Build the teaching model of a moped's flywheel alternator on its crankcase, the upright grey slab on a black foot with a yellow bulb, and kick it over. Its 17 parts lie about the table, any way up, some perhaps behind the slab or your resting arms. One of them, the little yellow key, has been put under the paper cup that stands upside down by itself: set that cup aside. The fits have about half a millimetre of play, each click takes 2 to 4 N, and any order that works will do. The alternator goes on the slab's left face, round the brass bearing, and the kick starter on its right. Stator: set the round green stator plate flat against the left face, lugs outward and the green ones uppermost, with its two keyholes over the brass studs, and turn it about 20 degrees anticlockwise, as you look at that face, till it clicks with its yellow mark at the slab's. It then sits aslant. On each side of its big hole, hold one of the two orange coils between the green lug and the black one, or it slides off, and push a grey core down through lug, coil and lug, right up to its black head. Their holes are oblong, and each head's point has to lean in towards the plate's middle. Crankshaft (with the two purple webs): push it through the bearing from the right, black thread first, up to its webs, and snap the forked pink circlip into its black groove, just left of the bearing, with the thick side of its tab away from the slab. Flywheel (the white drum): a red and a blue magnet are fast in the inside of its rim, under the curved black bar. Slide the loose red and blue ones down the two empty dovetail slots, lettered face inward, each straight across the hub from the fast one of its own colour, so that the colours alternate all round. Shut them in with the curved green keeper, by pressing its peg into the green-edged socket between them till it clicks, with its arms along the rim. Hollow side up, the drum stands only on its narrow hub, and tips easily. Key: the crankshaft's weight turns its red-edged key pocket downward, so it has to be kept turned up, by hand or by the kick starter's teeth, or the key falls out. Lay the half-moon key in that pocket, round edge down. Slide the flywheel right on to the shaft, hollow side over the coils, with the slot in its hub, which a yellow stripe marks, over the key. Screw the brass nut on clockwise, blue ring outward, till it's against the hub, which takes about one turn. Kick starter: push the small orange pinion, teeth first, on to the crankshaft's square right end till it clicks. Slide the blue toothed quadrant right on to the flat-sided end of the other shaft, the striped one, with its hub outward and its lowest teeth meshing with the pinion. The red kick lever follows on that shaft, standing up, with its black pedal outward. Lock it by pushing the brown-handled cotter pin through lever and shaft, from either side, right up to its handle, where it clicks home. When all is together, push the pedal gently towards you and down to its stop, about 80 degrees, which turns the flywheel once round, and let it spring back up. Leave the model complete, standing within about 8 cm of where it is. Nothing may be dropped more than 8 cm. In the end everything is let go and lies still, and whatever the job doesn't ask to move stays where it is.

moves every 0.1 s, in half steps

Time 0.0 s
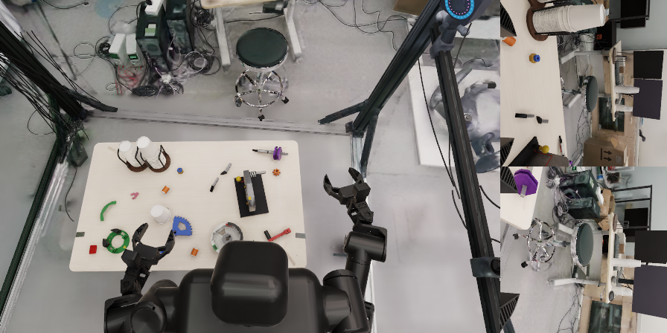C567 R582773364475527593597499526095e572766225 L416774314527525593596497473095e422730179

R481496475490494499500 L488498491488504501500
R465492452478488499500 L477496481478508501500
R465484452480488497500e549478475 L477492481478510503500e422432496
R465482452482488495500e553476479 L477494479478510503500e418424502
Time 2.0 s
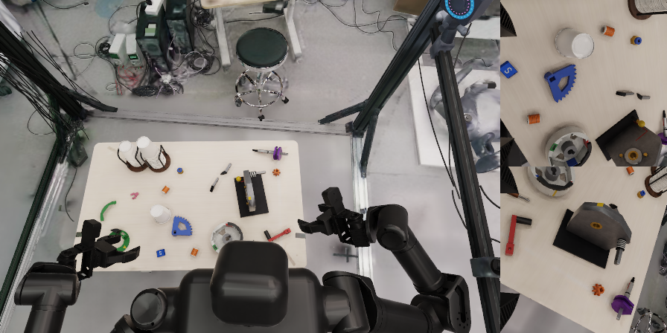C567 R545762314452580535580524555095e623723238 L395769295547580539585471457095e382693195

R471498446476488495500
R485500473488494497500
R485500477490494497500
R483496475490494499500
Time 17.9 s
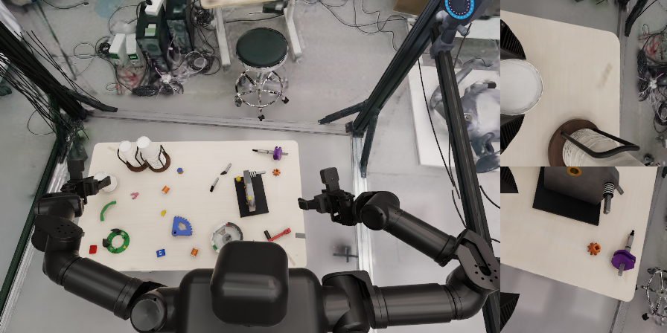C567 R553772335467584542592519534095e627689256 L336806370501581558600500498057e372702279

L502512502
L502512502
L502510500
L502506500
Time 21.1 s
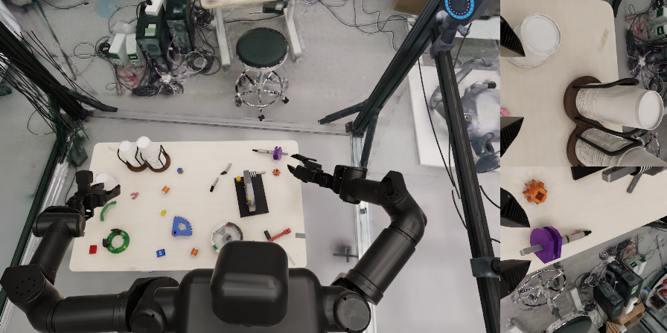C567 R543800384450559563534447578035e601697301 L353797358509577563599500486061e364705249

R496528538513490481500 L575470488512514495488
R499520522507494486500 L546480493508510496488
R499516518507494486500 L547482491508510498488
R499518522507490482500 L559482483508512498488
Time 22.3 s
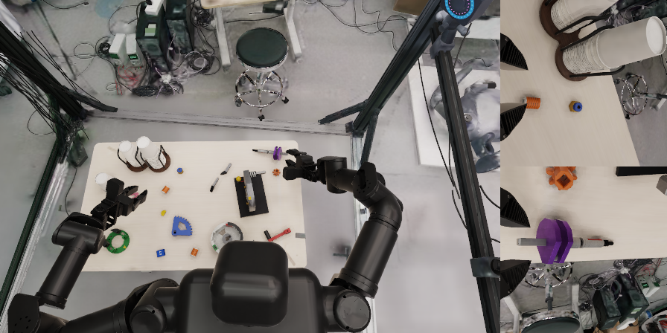C567 R542809394460566563503432573035e589700309 L389788349527573563590503457035e366711233

L548492495487518511500
L548500493479520517500
L546500499479524521500
L532506502479524521500
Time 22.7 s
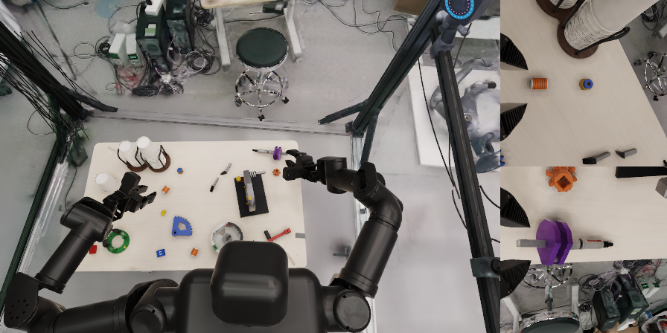C567 R542809393460566563503432573035e589700309 L397788348526584548582507444035e364705244

L514514507477524521500
L499520512477524521500
L479532515477522521500
L467542514475520521500
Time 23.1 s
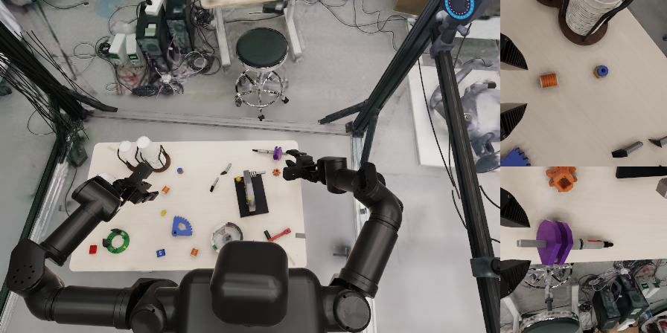C567 R542809393460566563503432573035e589700309 L397793350520594529570507429035e366697262

L453548515477520521500
L445548517479520519500
L453540509485512513500
L451536509487510513500
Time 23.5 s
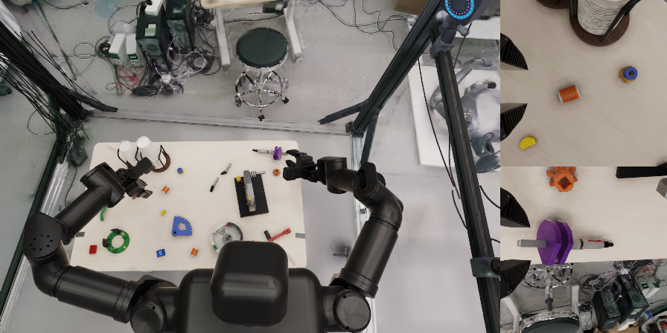C567 R542809393460566563503432573035e589700309 L388801354512598515560505420035e371694276

L445542511485512513500
L443542515487512513500
L462528506492506508500
L468522502494504506500
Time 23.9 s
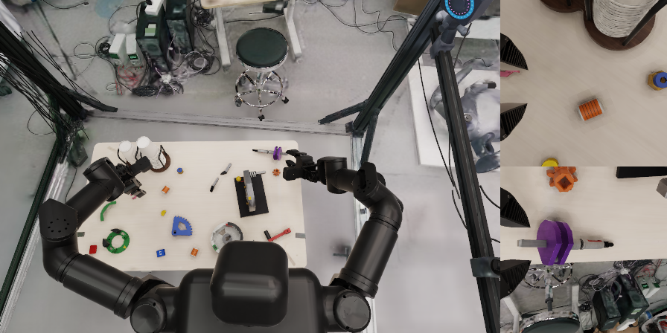C567 R542809393460566563503432573035e589700309 L379807356506600507554503416035e375695284

L470522506494506506500
L470522504494506506500
L474518503494504506500
L478514503496502506500
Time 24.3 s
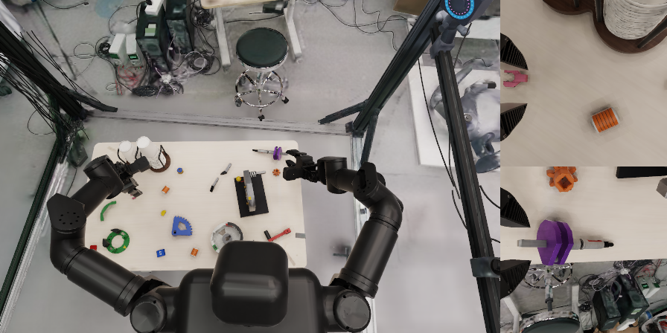C567 R542809393460566563503432573035e589700309 L374811357503600503551501414035e378697288

L484512503496502504500
L486510501
L486510503498504502500
L486510503498504504500
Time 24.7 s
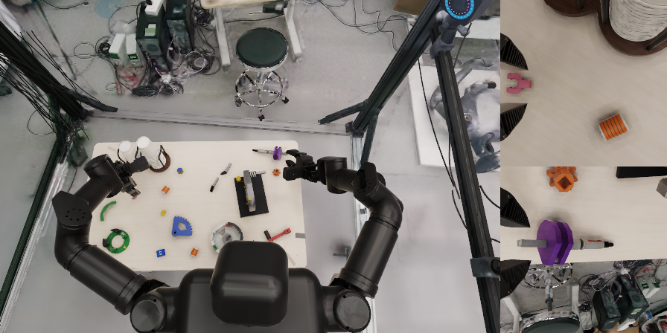C567 R542809393460566563503432573035e589700309 L371813358501600501550500413035e379698291

L488510501
L492506500
L496502500
hold
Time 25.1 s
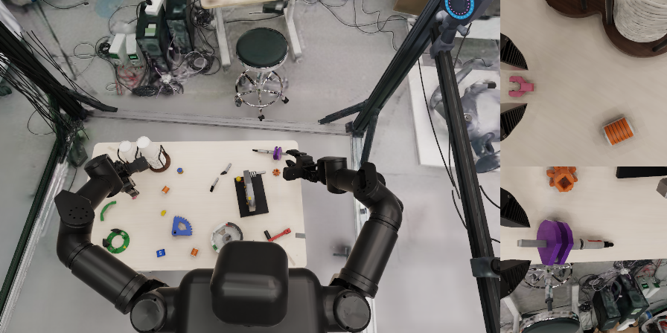C567 R542809393460566563503432573035e589700309 L370814358500600501549500413035e380699292

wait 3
R498504504 L500506500498502500500
R496508508 L500512498
R491512510 L500516498
R490512507 L500516500
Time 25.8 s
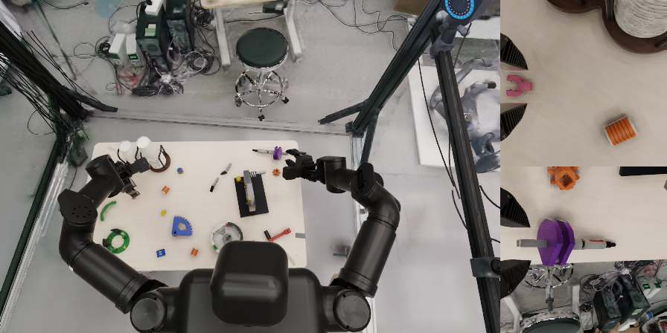C567 R542811395460566563502432573035e588702309 L370816358500600499548500412035e381700293

R490510507 L502514500500502500500
R489510509 L500514500
R489510509 L500514500
R492510508 L500516500500502500500
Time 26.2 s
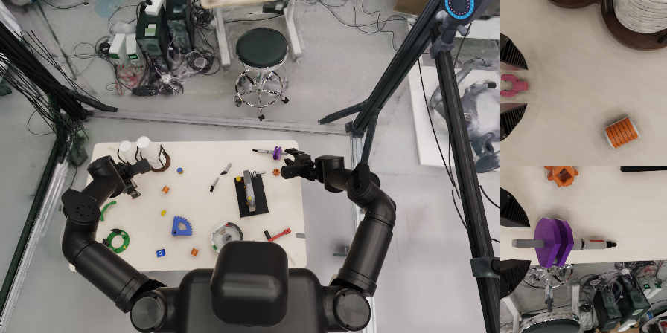C567 R541813397460566563502432573035e586705310 L370819358500600499547499412035e382702293

R490510507 L502516500
R487510509502500500500 L500514500
R487510509 L500514500
R492510506 L500512502
